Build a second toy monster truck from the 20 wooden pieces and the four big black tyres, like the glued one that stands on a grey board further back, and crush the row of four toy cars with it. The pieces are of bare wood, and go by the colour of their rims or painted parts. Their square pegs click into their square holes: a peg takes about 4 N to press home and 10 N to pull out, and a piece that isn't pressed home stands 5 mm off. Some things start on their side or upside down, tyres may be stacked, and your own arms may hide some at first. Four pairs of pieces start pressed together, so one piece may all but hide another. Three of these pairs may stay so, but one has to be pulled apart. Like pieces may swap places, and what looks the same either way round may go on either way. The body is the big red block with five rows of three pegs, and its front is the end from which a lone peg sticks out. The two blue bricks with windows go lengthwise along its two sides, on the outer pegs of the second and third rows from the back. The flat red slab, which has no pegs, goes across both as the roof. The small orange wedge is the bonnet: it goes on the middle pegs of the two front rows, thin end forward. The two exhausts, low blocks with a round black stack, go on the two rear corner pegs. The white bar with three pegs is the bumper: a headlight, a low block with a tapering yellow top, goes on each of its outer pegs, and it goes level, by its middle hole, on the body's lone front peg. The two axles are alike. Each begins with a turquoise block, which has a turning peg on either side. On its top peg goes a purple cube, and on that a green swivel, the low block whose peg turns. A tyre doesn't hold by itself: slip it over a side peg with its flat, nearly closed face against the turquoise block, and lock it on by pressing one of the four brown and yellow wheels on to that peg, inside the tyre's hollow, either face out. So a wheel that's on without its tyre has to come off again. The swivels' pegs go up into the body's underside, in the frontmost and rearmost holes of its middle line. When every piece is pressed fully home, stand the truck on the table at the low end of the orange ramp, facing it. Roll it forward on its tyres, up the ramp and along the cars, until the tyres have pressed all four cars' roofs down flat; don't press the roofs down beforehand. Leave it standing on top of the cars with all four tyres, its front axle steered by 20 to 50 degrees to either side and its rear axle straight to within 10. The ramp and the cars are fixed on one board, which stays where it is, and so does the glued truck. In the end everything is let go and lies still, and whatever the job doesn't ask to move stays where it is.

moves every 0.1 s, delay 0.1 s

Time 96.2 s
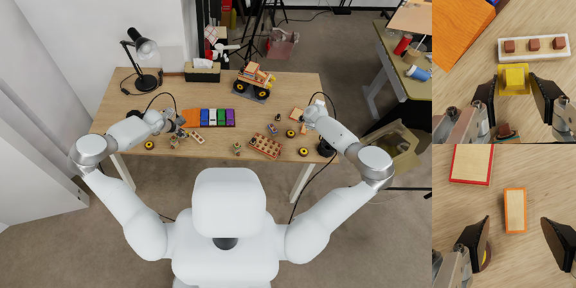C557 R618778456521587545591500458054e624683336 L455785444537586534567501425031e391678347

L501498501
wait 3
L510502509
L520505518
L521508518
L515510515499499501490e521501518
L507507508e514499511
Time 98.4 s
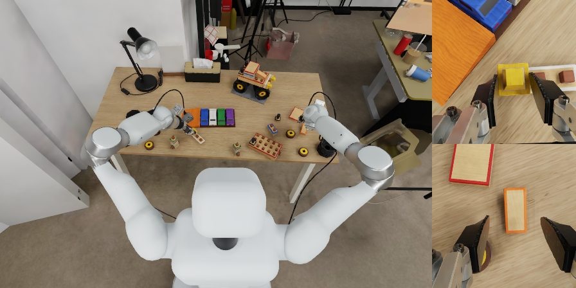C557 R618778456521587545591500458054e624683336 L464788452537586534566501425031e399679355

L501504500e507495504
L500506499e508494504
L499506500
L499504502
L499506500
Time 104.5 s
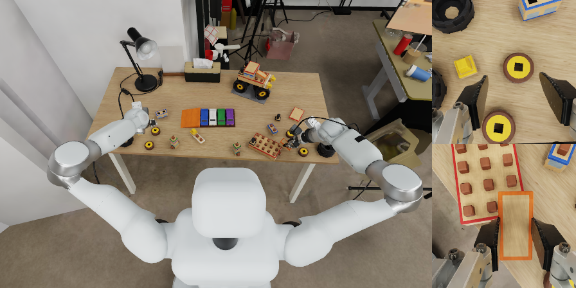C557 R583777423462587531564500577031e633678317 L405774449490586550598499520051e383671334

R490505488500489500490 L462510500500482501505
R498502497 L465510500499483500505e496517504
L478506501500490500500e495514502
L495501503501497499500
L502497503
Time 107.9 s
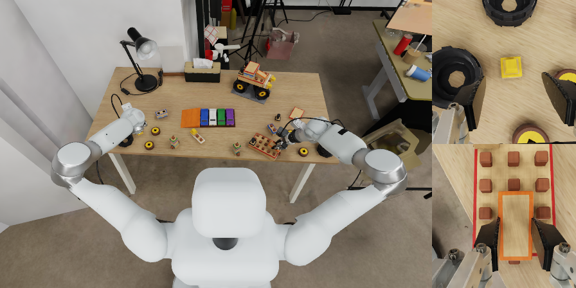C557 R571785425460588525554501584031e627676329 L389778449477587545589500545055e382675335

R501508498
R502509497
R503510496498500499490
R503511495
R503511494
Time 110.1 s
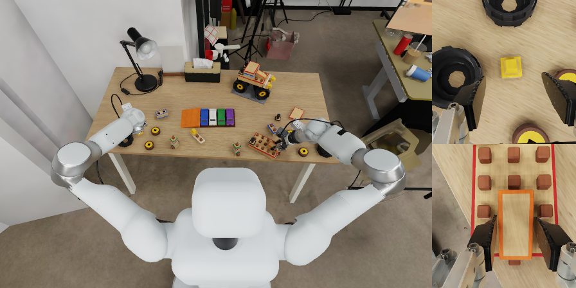C557 R570787426459588526554501584039e626677330 L389778449477587545589500545055e382676336

L497522507
L496530510500499500500e502523513
L494531510e502526513
L495528510
L495520509
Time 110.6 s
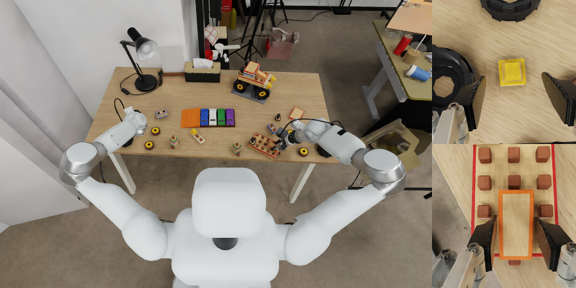C557 R570787426459588526554501584039e626677330 L387790453477587544589500546055e383683340

L496514507
L497507504500500500463
L499502502500500500463e499507500
L501500501500500500473e498506499
L501501500500500500489
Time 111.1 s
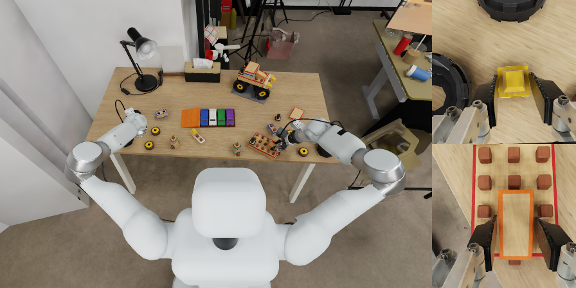C557 R570787425459588526554501584039e626677330 L386794456477586545589500546030e385686343

L500501500500500500489
L500501500500500500489
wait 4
R502495498 L500495500
R504490497 L500490500
R509477501500504500500 L512476501501505500490
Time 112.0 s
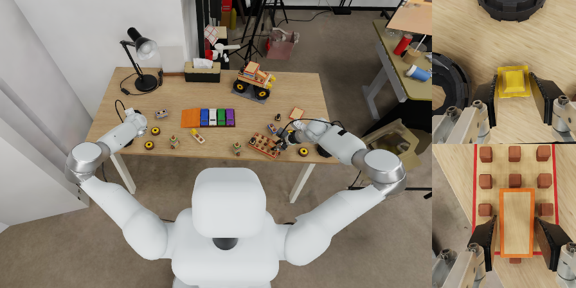C557 R571786425459588526554501584039e627677329 L386794456477586544589500546030e384687342

R513467505501508500500 L525464503503510500490
R511467525503520501505 L544464504505518500490e489493483
R509474541504531501505 L557470503506523501490e489498484
R505483543504531501507 L565480498505525500490
R504490540504529501505 L566483495504527500490
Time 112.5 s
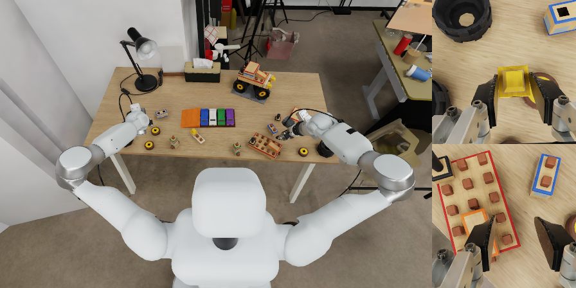C557 R578773437470586542580498560043e628675325 L403780457488583555598500520030e380683337

R505498540504530501506 L564488491503527500490
R504501542504531501500e479494530 L562491488502526500490
R503506539503528501506e475494534 L561497482500526501490
R506508536503525500500 L559500479499526502490
R507512531503522501500 L558504475497526502490
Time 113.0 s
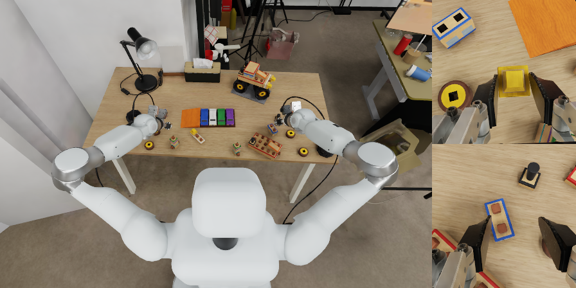C557 R581773458497582557600498508051e621675337 L435775452516580557596501472030e380681335

R504512529503520501500 L555507473496526502490
R504513527502519501500 L548511473496523503490
R503513527502518500500 L542514473496521503490
R501507517502510500500 L538517473495520503490
R498501506 L533519474495518503490
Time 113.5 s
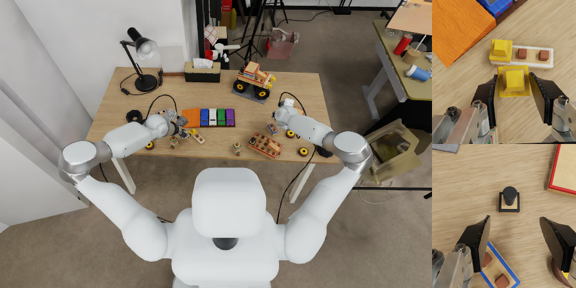C557 R584779470516580558597499474052e610680350 L461780439534585541575501434030e385678340

R501498502 L517512485497510502490e514490511
R500498502e502504499 L503505496e508491505
R499498502e502504500 L497500501
L498499501
hold
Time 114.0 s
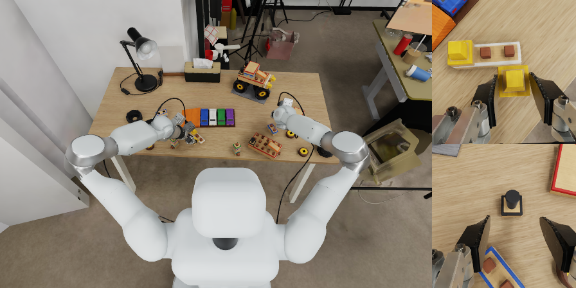C557 R584780471517579559596500473052e610682351 L467784434537587533566500425030e389676345

hold
hold
hold
hold
L510503509
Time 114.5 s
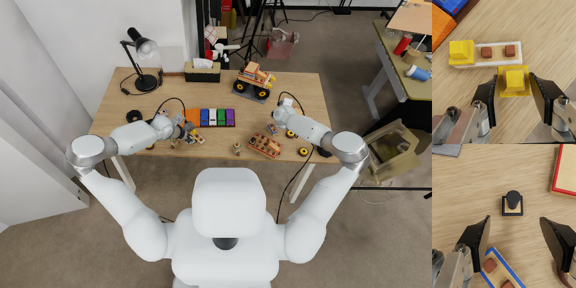C557 R584779472516579559596500473052e610682352 L467784434537587533566500425030e390675345

L520506518
L522508519
L517508517
L509505509e513497510
L504501503e507495503
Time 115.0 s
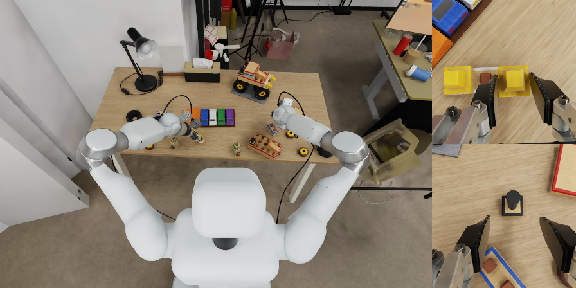C557 R584779472516579559596500473052e610682352 L475787440537587533566500425030e397677352

L498500501
hold
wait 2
L499502500501500499490
L499504499
L499506498
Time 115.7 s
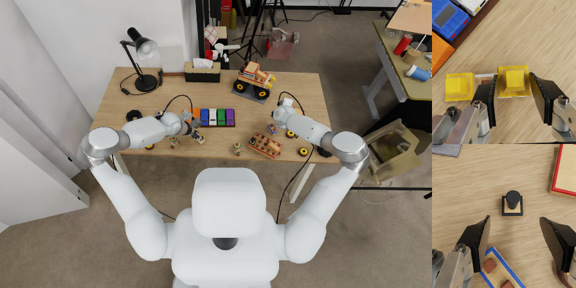C557 R584779472516579559596500473052e610682351 L475787442538586534567501425030e398676353

L501507497e506495503
L501506498e507493503
L499506498
L499507498
L499509498
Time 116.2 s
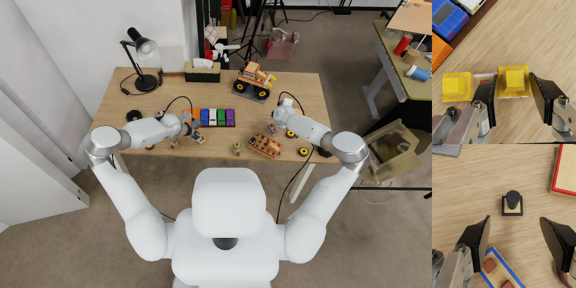C557 R584779472516579559596500473052e610682351 L475788442538586535566501425030e399674353

L500500500500500500490
L500500500
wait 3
L496488495
L492474492
L482483483
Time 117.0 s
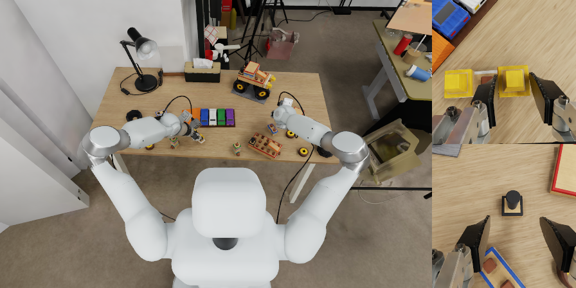C557 R584779472516579559596500473052e610682351 L474785441538586535567501425031e398674352

L474501473499500500490
L481510477
L496503491
L503498499
L502499500e503496501
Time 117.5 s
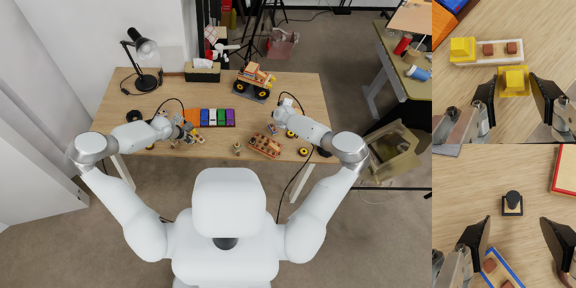C557 R584779472516579559596500473052e610682351 L466784434538586534567500426031e392671345

L502499500
hold
hold
hold
L508502506
L514504512
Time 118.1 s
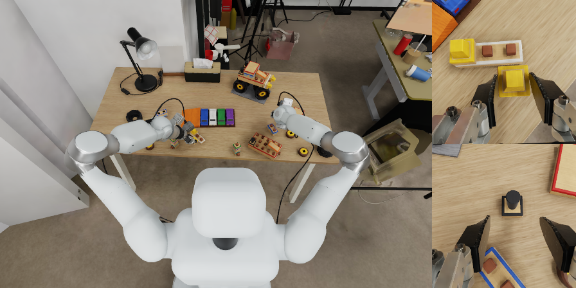C557 R584779472516579559596500473052e610682351 L467784434538586534567500425031e393671346

L517504516
L517502518500499501490
L513504514e518498514
L509505510
L501505506
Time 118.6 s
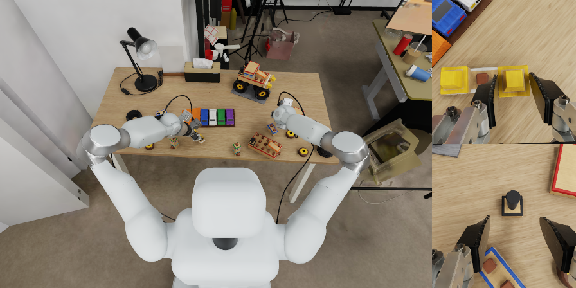C557 R584779472516579559596500473052e610682351 L475786440537587533567500426031e400671353

L498503503
L498501502
L499501502
L499501501
L499501501
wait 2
L499501501
L499502501501499499490
L500504501
L500505499
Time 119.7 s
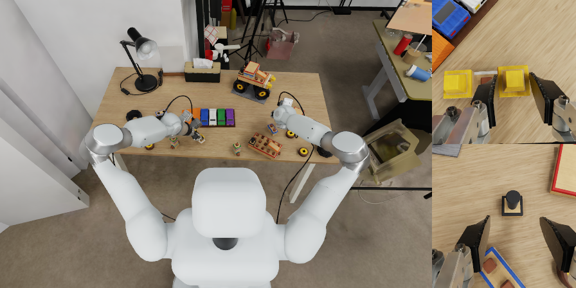C557 R584779472516579559596500473052e610682351 L475787442537586535568500426031e402672354

L501504498e506496503
L501505498e507496503
L498507498
L500505500
L500506500
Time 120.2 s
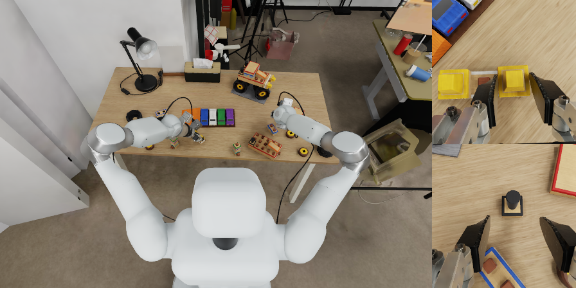C557 R584779472516579559596500473052e610682351 L475789442537586535568500426031e403671355

L499508498499500501490
L499508497
L499508496
L498509495498500501490
L497511495
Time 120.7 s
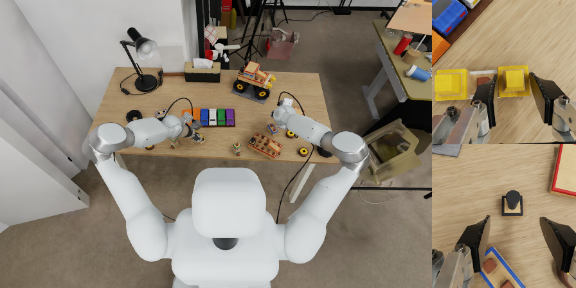C557 R584779472516579559596500473052e610682351 L475791442537586535568500427031e403672355

L500500500500500500490
hold
hold
hold
L500501499500500500514
L500501499500500500508
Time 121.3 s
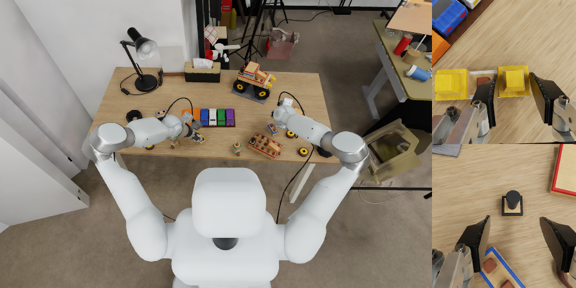C557 R584779472516579559596500473052e610682352 L475791442537586535568500427031e404672356

L500501499500500500505
hold
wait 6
R501505503
R502510505
R502520510
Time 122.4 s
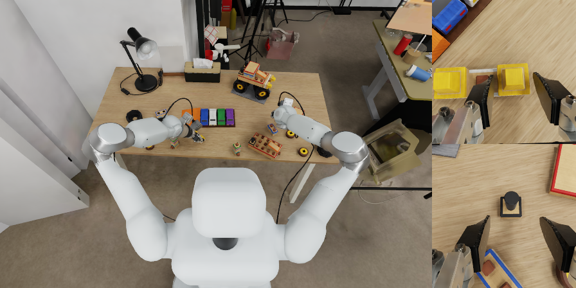C557 R585780472517579559596500473052e609683352 L475791442537586535568500427038e403672356

R502527514
R504528515
R506524515
R505517513e493518508
R504513509e495516505
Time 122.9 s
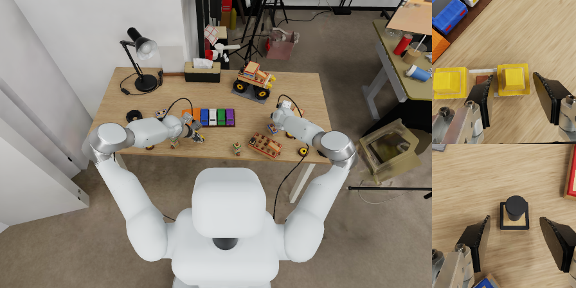C557 R586792479516579559596500473052e604690357 L475791442537586535568500427038e403672356

R500507505499500500466
R498502502499499500466
R497499501500499501476
R498499501501500500489
R499499501500500500489
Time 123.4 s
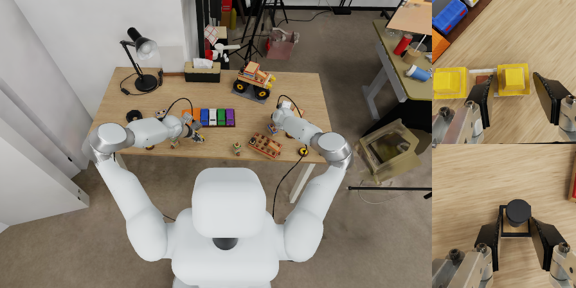C557 R587795481516580558596500473030e603694359 L475791442537586535568500427038e403672356

R498500500500500500489
R498499500
R498499500
hold
hold
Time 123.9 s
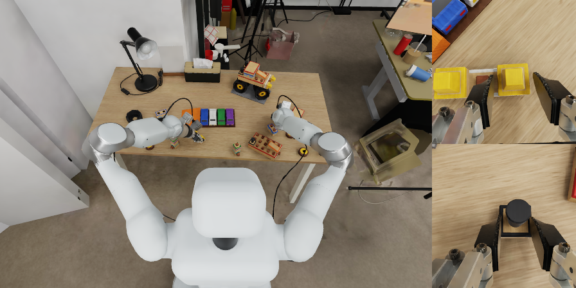C557 R587795481517580558596500473030e604693358 L475791442537586535568500427038e403672355

hold
R499494500 L499497499
R499488500 L497493498
R492474492500501500490 L494484495
R486463482500503500490 L491477493
R472460471500504501490 L489467491
R463464463500505501490e514488486 L489459491
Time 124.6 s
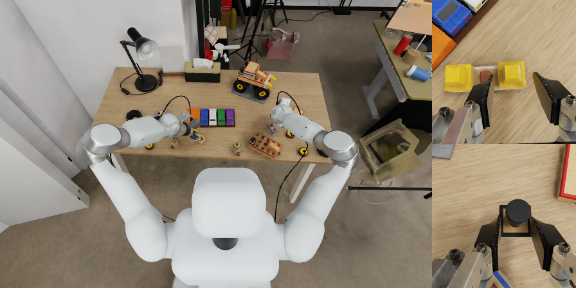C557 R584783476520580557595499469030e606687356 L473784440537586535568500427038e400668351

R457471457500505501490e512496490 L491454492
R455476455500505501490 L491454493
R454481453500505501490 L494473495
R455483453500506500490e496501503 L497491499e509484496
R454489453500506500490e491505508 L499502497e513485502
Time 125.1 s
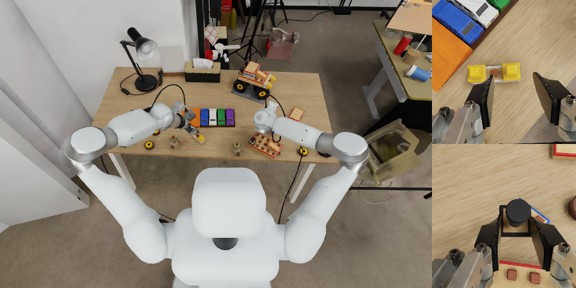C557 R565769454527579554590500456030e608682353 L470765437538586535568500427038e396660342

R454495454500505501490 L496502499
R457501455499505500490 L497501500
R459504457499505500490
R475503475 Le509492501
R492502492 Le509492501
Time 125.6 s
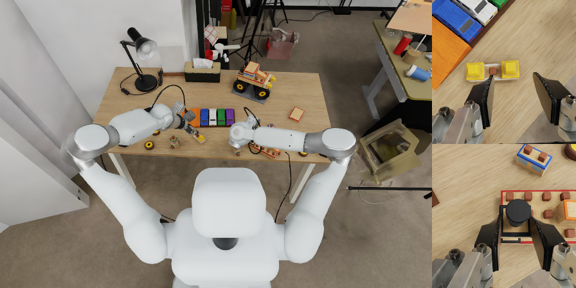C557 R544767432532580551585500447030e600682358 L470766436538586535568500427038e399656342

R502501500 L497500501
R502501500
R502501500
hold
hold
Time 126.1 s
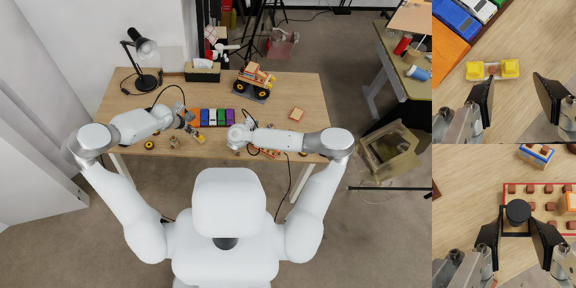C557 R543768431532580551585500447030e599682359 L469766436537586535568500427038e400655342

hold
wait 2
R503503504
R505505507
R509511514
R512516520
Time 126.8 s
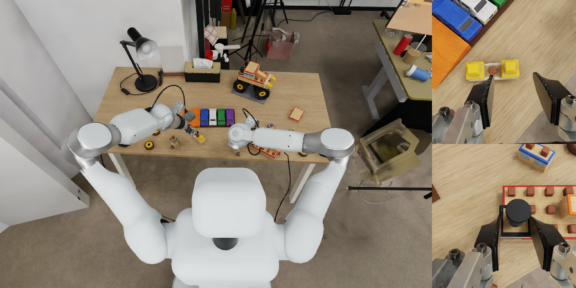C557 R544769433532580551585500447030e600683359 L469766436537586535568500427038e401654342

R516518522
R517518522
R516518522
R515519521
R510517512
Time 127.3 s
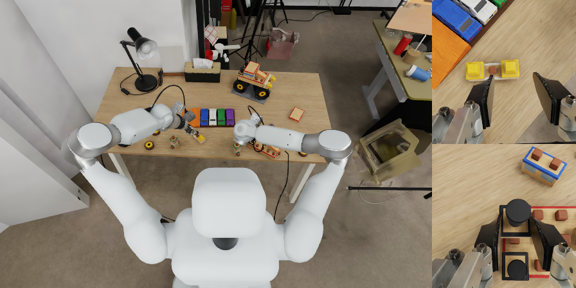C557 R551778444532580551585500447030e600688360 L469766436537586535568500427038e401654342

R505516503
R500510500
R500504500
hold
hold
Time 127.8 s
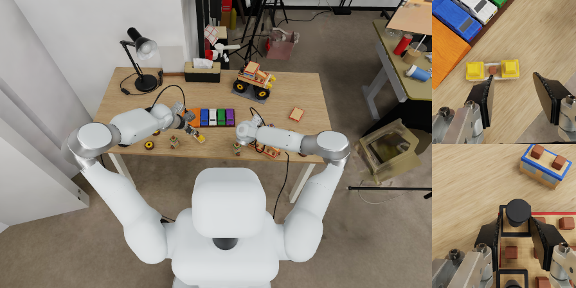C557 R554783446532580551584500446030e600691360 L469766436537586535568500427038e401654342

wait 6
R499501500
R498502501501500500490
R499504501
R500505499
R501505499
R500505499
R500506500
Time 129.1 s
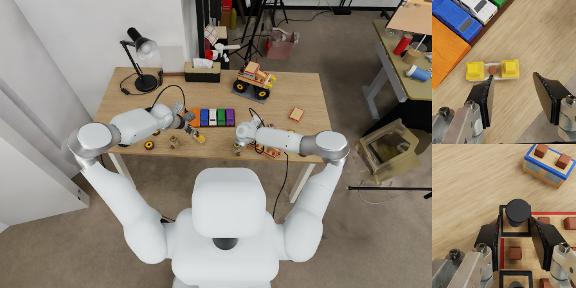C557 R553784447532579552585500447031e600691360 L469766436537586535568500427038e401654342

R500507501
R500507499
R500506498
R500507497499501500490
R500509496
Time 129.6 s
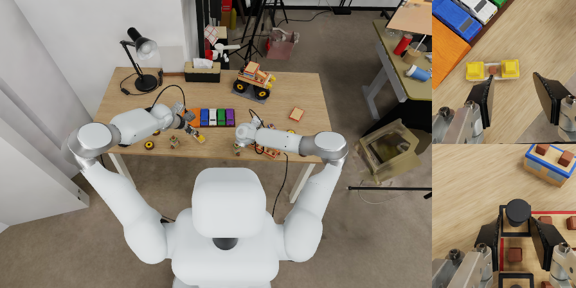C557 R553786447533579552584501446031e600692361 L469766436537586535568500427038e401654342

R500509496
R500510495498500500490
R500510494
R500512493497500500490
R500500500500500500490
hold
R500502499
R500502499
R500502499500500500514
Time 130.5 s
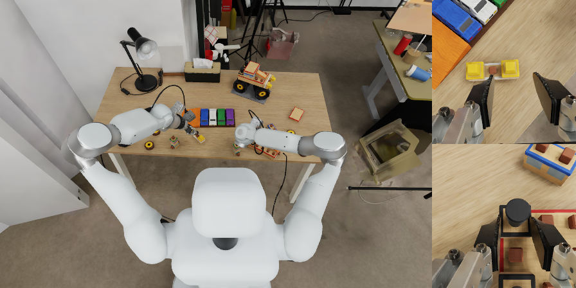C557 R553787447533579552584500446031e599693361 L469766436537586535568500427038e401654342

R500502499499500500508
R500501499499500500505
hold
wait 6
R498495497
R496491494
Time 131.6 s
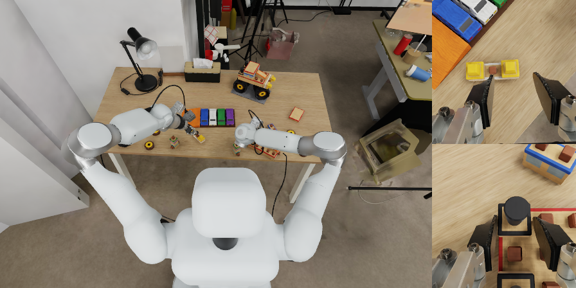C557 R554787447533579551584500446039e599692361 L469766436537586535568500427038e401654342

R493477490
R492465487
R495449494501498501500
R499440499501496500500
R513441506502488500500
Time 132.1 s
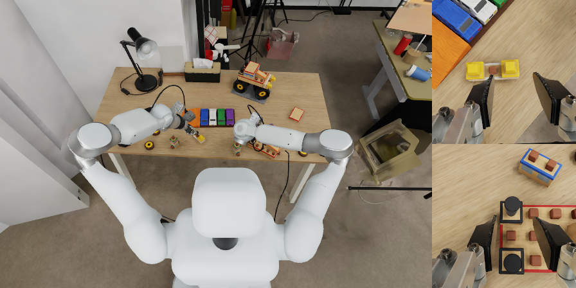C557 R551771442532580551585499447039e603686357 L469766436537586535568500427038e401654342

R521448508501479501500e547491460
R531470508500475501510e553506453
R529489509501473501510
R534501507500470501509
R538502507499468500500
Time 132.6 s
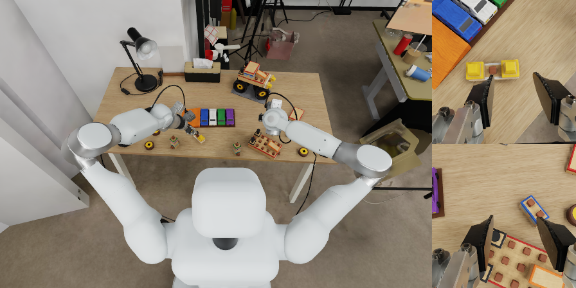C557 R561754447506579561599500490047e622683339 L469766436537586535568500427038e401654342

R539505507499472500507
R535508508499476501506
R528528506499482501500
R527544505500485499500
R518558501499492500500e497505508
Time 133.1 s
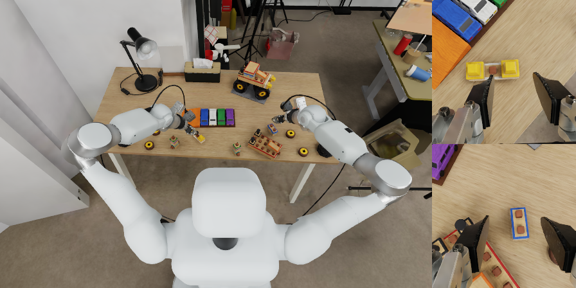C557 R575760451477579557593500537054e631685326 L469766436537586535568500427038e401654342

R511560499498497500500e495506512
R504537498
R503513498
hold
hold
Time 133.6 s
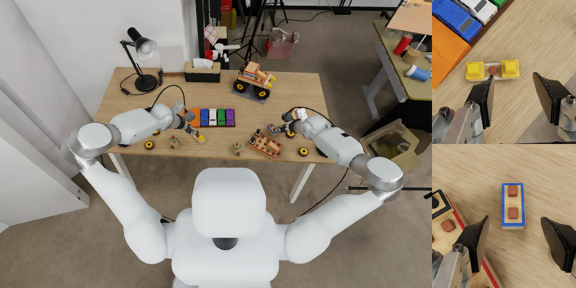C557 R579778451475580554591501542054e630688329 L469766436537586535568500427038e401654342

hold
R499505503
R498511505
R496522509
R494529513
R494530513500501500500
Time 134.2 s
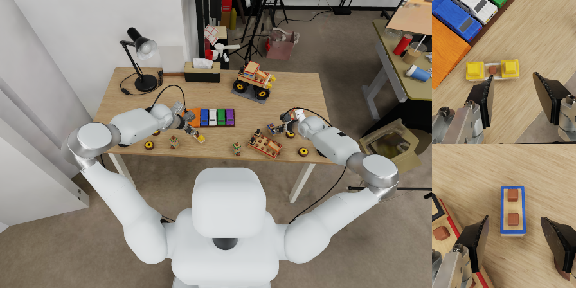C557 R577783455474579555591500542054e628689332 L469766436537586535568500427038e401654342

R496526513
R497519510e488502516
R497513508e490500513
R500508504500500499464
R501504501500500499464
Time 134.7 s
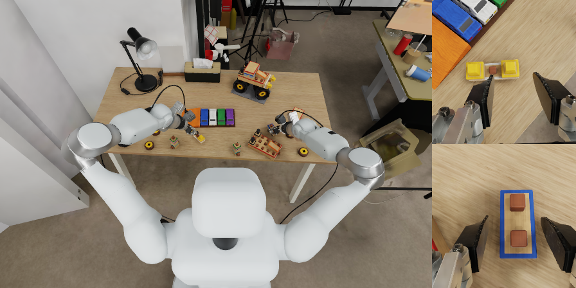C557 R575793460474579556591500541050e623692340 L469766436537586535568500427038e401654342

R501502499500500500474
R501502499500500500489
R501502499500500500489
R501502499499500500489
hold
hold
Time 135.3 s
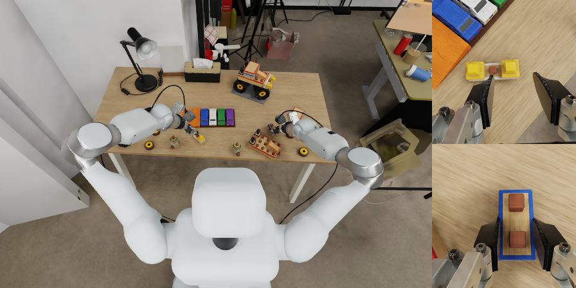C557 R575793460474579556591500542031e622692341 L469766436537586535568500427038e401654342

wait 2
R501496499
R500492499
R499478495500498500490
R497464491501496500490
R495457478502490501490
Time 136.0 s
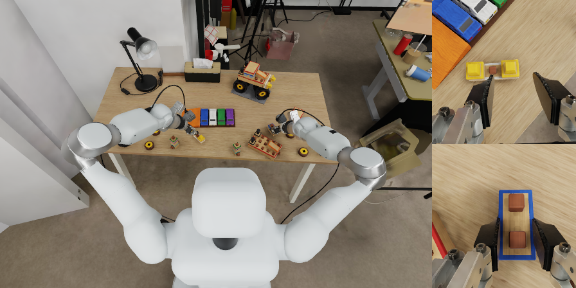C557 R575789458474580554590500543031e624689338 L469766436537586535568500427038e401654342

R491459464501485501490
R492466455500483501490
R489470453500481501490
R490479450500481501490
R490484449500480501490
